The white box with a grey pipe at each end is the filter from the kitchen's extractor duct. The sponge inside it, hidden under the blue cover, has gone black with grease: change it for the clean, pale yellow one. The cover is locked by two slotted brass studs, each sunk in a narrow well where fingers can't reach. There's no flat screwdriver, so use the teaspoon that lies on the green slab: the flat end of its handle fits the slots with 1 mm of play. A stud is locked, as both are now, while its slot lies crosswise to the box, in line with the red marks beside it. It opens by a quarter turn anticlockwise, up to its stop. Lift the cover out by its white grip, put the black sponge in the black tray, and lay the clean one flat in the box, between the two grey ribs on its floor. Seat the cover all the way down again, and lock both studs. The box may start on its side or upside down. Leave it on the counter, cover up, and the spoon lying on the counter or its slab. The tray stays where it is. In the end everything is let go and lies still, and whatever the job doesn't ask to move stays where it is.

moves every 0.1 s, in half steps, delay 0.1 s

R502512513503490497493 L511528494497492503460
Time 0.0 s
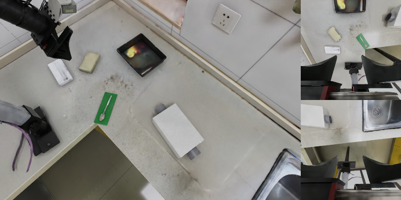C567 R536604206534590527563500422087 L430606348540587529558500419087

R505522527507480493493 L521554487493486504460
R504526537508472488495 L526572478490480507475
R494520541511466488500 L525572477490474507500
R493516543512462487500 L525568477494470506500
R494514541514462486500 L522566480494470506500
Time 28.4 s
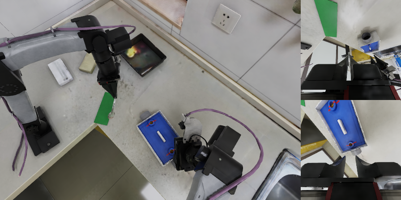C567 R525649265475592529597523510031 L468641319515594469599488510006

R447430527505558480495 L568442443451468476496
R443432528509560481500 L564448442450468477496
R443430528514562483500 L556452438447470483496
R444430530515562484500 L555448436447470483496
R447432530519562485500 L555442434446470482496
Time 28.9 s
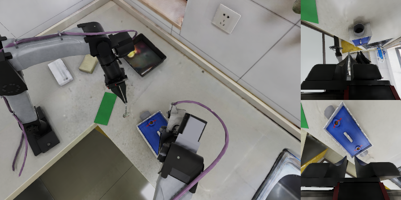C567 R513644272496594535598510483027 L479641313531582452593485534006

R451434528522562488500 L551438429446472482496
R454432525527560492500 L533428443457482484496
R457430525531560494500 L517418456471490487496
R458426526535558498500 L511416469483498483496
R457426525538556500500 L508422472490500482496
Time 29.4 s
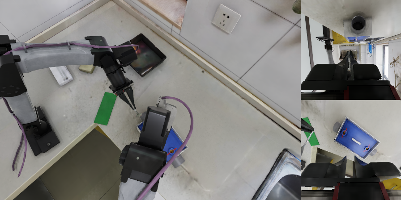C567 R502640278514589543590506457027 L484643308539572442587493549006

R458426526543552505500 L506426473494502480496
R460426525545552507500 L505428474495504482496
R460424522547550509500 L504438479497504483496
R455428524547546512500 L505456483495504487496
R448434525548542513500 L505472486497504492496
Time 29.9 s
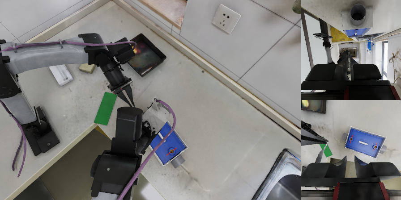C567 R495634284528578556575518437026 L485636306543568441586489550006

R443436525547540514500 L507484490
R452442518536528512500 L506490494
R455440515536524512500 L504496501
R464438515537524510500 L502500507
R465436514537524510500 L500504506
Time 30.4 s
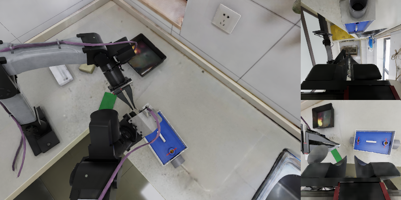C567 R486632288535569564563533430026 L486633304544566439587487548006

R479438508530520509500 L499504507
R490436504528522508500 L497506509
R494436503530522506500 L497506509
R489434506530520506500 L499506507
R489436503528520508500 L499506507
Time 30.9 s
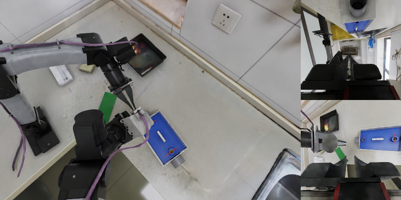C567 R482631291539564566557540428026 L486633304544566439587487548006

R490434504530520506500 L497506506
R490436504530520506500 L499504504
R494440500526516505500 L499504501
R500446497521512507500
R503446497520510505500
